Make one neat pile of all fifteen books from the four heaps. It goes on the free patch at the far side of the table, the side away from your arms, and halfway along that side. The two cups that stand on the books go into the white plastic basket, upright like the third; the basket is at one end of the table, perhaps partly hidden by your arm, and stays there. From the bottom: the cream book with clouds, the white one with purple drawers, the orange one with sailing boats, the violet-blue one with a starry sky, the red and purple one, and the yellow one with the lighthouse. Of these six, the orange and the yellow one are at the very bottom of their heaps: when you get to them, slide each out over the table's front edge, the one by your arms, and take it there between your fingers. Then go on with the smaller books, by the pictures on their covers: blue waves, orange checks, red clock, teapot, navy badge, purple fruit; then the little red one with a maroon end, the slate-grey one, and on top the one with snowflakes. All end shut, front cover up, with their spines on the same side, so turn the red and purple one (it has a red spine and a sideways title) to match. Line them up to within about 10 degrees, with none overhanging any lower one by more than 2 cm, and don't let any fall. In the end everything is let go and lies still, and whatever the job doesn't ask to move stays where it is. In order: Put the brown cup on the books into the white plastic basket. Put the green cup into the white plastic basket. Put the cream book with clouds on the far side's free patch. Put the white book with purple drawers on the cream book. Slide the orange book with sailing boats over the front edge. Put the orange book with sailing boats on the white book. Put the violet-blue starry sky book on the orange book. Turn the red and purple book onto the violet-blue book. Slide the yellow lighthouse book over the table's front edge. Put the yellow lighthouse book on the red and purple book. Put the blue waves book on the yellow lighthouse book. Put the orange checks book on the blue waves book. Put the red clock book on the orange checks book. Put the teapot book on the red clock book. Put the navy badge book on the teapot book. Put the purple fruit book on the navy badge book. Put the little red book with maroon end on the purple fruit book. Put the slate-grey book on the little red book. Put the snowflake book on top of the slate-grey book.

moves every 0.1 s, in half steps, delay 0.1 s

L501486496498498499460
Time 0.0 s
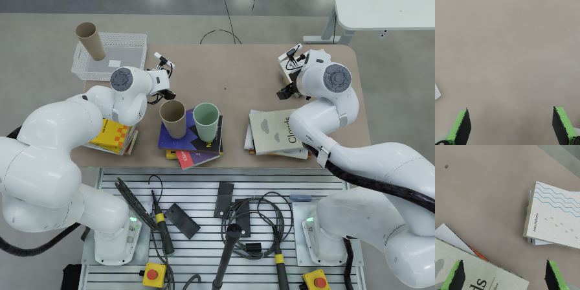C567 R567736413489584554583478551087e616666270 L450768430518586548583514446087e404657306

L501474492498498499460
L502438484494494500464
L501418475491490501474
L502398467487488499484
L502400462486486499494
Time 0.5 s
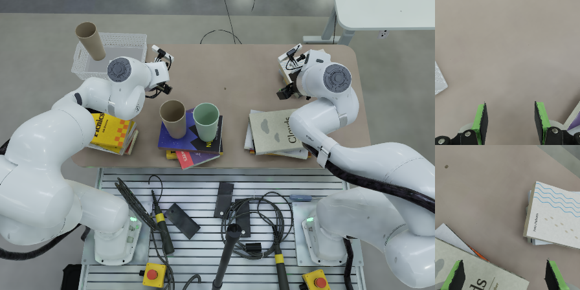C567 R567736413489584554583478551087e616666270 L450754426516588545586511450050e401658296

L503404454481484499500
L508406447479482498500
L508418441477478499500
L506432436477476499500
L507452438477476499500
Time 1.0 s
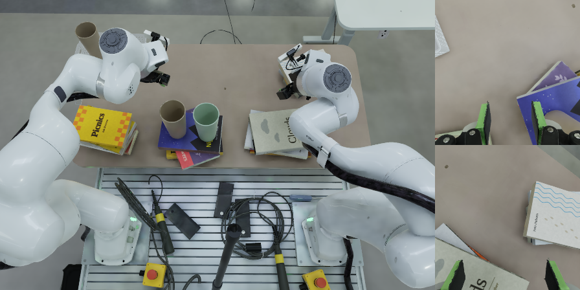C567 R567736413489584554583478551087e616666270 L452731413510594531593502464047e398661282

L508464441477478498500
L505478442477478498500
L507486443479478498500
L506490462487488499500
L505496470490490498500
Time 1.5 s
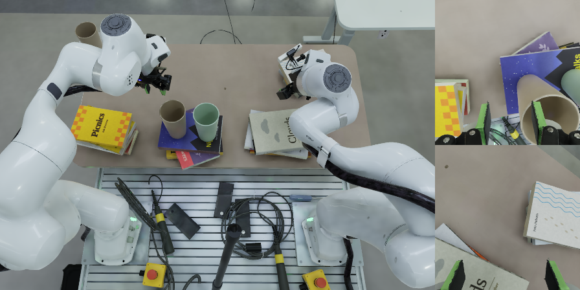C567 R567736413489584554583478551087e616666270 L454723397507599513599495484047e399662279

L503500471488486498500
L504500467487488499500
L504496474492492499500
L503498482494494498500
L501500486494494498500
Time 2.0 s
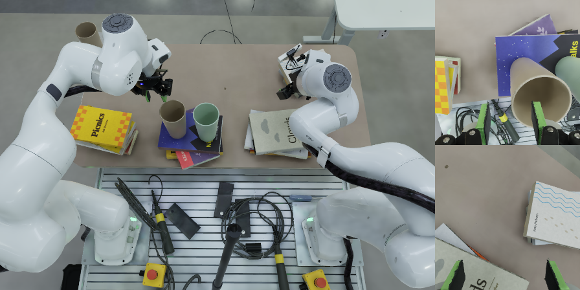C567 R567736413489584554583478551087e616666270 L454723390507600505600493494047e399662278

L501502486494494500500
L501502486496494500500
L503500486496494500500
L502498484494494498500
L502498488
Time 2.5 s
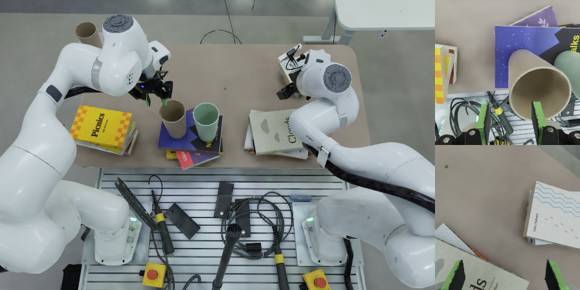C567 R567736413489584554583478551087e616666270 L455724387507600501600493499047e399663278

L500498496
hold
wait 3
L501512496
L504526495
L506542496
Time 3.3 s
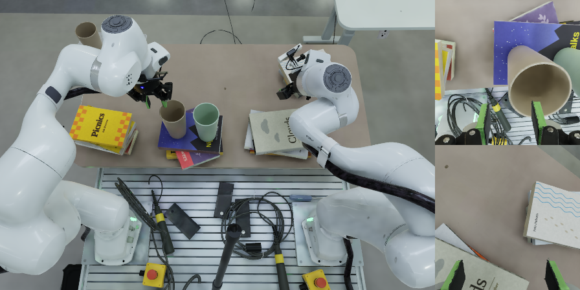C567 R567736413489584554583478551087e616666270 L455726386508600500600492500047e399663277

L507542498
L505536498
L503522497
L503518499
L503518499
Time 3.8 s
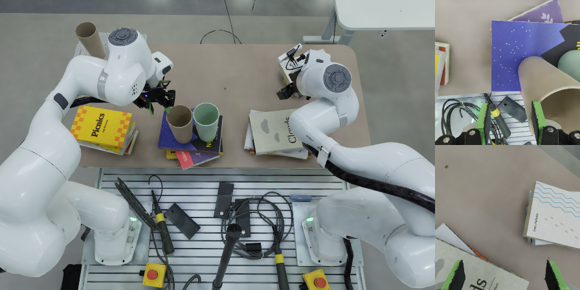C567 R567736413489584554583478551087e616666270 L456734385508600500600492500047e399663277

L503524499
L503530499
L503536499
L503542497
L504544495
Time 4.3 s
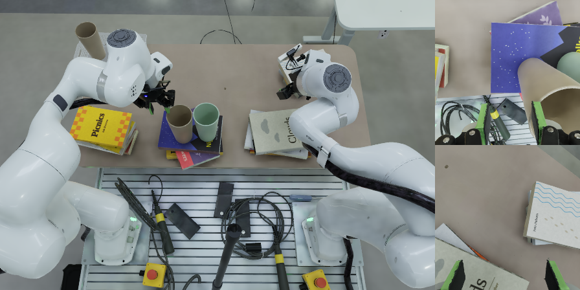C567 R567736413489584554583478551087e616666270 L456734386509600502600491500047e399663276

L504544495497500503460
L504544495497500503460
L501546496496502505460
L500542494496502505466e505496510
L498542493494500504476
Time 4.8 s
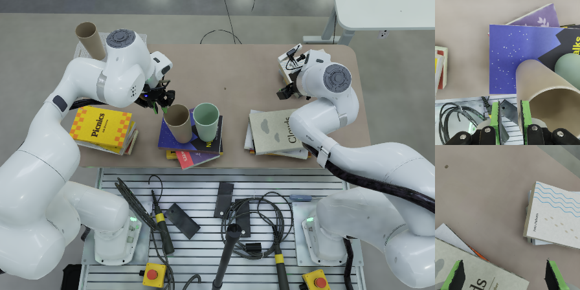C567 R567736413489584554583478551087e616666270 L456733386510599503600490500019e399664276

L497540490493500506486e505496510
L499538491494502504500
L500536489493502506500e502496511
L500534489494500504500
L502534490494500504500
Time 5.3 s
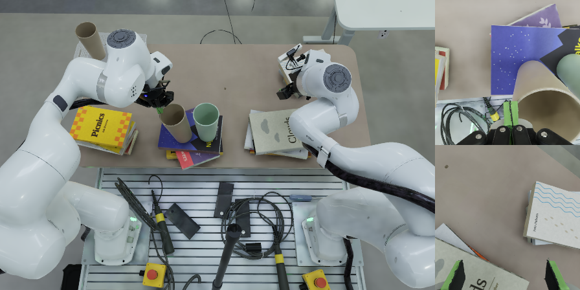C567 R567736413489584554583478551087e616666270 L456734386509600503600491500000e399663276

L502534490495500502500
L502534490495500502500
L504534491495500502500
L504534491495500502500
L504534491495500502500
L504534491495502502500
L504534491495502502500
L504534491495500502500
L504534491495500502500
L504534491495500502500
L504534491495502502500
L504534491495502502500
L504534491495500502500
L504534491495500502500
L504534491495500502500
L504534491495502502500
L504534491495502502500
L506530490495500502500
L508528490495500502500
L511524489495500502500
L513522490495502502500
L516516491495502502500
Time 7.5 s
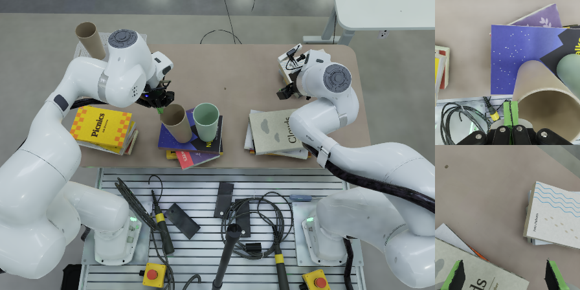C567 R567736413489584554583478551087e616666270 L457733386508600503600492500000e399663276

L517512494
L517508494
L515504495
L512498496
L511492498
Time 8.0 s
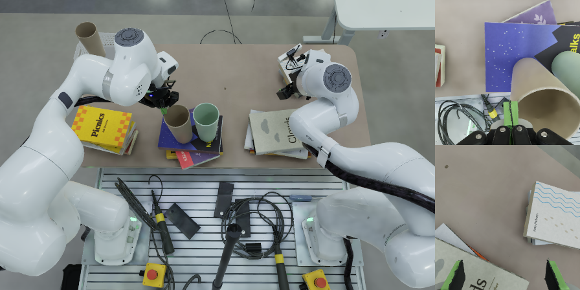C567 R567736413489584554583478551087e616666270 L460733385508600501600492500000e399663278

L507484498
L504480500
L501480496498498499540
L500480494498498499540
L502486490500500500540
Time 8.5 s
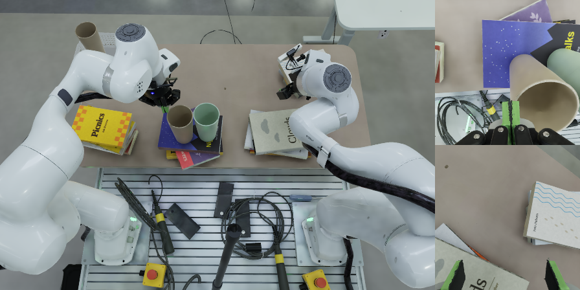C567 R567736413489584554583478551087e616666270 L461728384508600500600492500012e400663278

L501492487500500500535
L501496486500500500526
L501496486500500500516
L502496488500500500507
L501500492
